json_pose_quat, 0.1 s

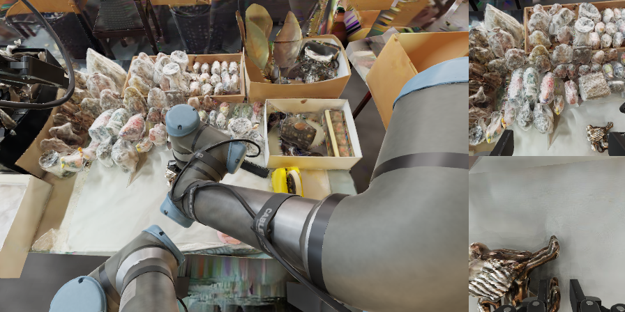R 367 162 33, -1 9 -100, 7 -99 -9, 24. L 379 369 434, 49 0 -87, -2 -100 -1, 88. Camera 81 -4 750, 45 3 -89, 5 -100 -2
{"right": {"position": [0.367, 0.162, 0.033], "rotation": [0.046, -0.998, -0.038, 0.003], "gripper": 0.024}, "left": {"position": [0.379, 0.369, 0.434], "rotation": [0.005, -0.968, 0.011, -0.251], "gripper": 0.088}}

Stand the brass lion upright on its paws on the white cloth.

{"right": {"position": [0.368, 0.163, 0.050], "rotation": [0.046, -0.998, -0.031, 0.003], "gripper": 0.025}}
